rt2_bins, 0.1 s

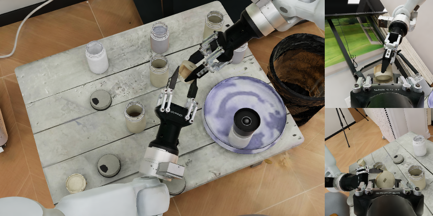R 560 -93 474, 2 81 -58, 88 -30 -38, 46. L 557 -91 470, 73 -63 27, -46 -74 -48, 46. Camera 123 156 1265, 42 -18 -89, -39 -92 0

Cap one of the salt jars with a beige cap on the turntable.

0 128 128 128 128 128 128 253 128 128 128 128 128 128 254
